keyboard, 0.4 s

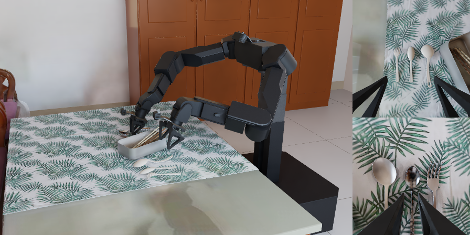R -222 766 1888, -40 91 -9, -35 -6 94, 29. L -45 655 1501, -46 87 -17, -36 -1 93, 98. Camera 782, 0 34 94, 100 0 0

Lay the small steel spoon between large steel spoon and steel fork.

R> d14 r64 w5 z40 L> z2
